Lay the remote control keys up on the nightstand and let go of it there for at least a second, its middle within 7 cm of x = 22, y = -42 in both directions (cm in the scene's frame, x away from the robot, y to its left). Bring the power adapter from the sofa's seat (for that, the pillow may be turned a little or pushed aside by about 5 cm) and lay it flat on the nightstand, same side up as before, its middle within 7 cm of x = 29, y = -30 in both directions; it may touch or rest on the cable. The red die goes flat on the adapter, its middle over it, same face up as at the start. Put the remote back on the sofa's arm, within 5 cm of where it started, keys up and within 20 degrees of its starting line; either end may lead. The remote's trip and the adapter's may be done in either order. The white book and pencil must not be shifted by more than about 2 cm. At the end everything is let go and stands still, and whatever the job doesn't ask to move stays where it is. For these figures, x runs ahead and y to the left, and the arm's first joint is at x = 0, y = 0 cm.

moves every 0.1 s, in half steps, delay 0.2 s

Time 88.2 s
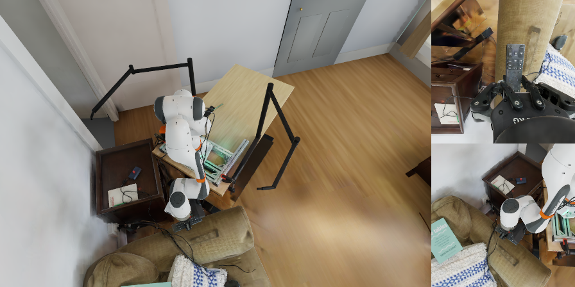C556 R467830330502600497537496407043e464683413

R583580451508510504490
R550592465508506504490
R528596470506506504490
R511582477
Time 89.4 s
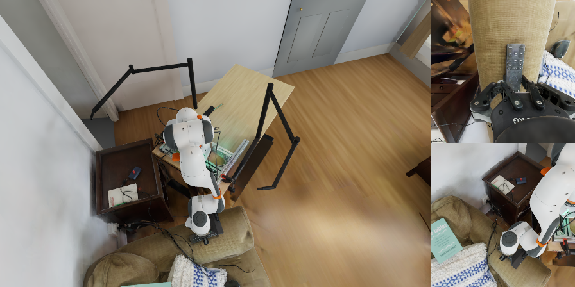C556 R484853321501600500531500405043e472698393

R498504496
R498502496
R498502496
R498504496
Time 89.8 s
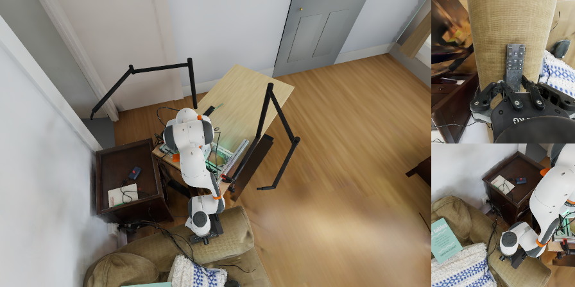C556 R484853321501600500531500405043e472699392

hold
hold
hold
hold
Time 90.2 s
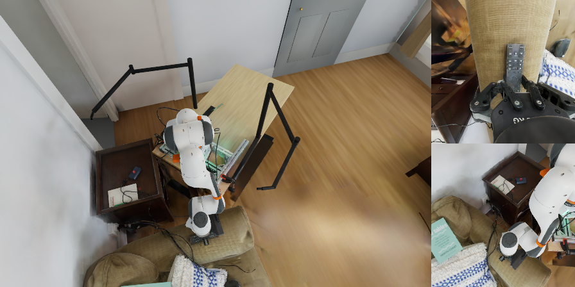C556 R484853320500600500531500405043e472699392

R498500502500500500536
R498500502502500500536
R498500502502500500536
R498500502502500500528
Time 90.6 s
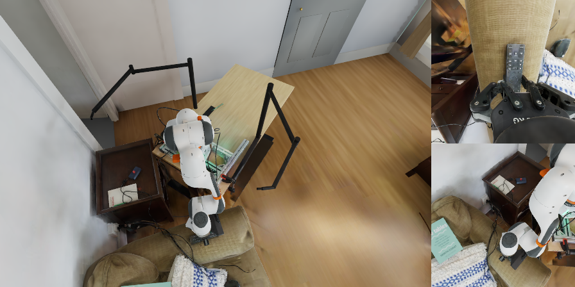C556 R484853320500600500531500405051e472699392

R498500504502500500518
R500498504500498500509
hold
hold
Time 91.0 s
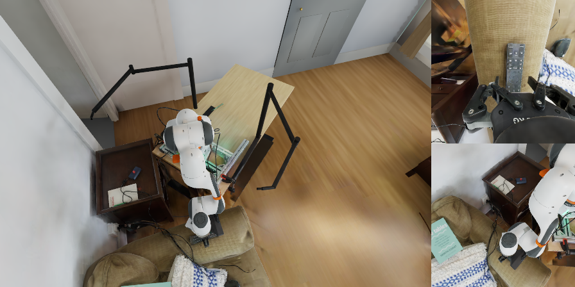C556 R484854320500600500531500405079e472699392

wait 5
R500486504
R500474504
R500440504
R498408508
R495376518
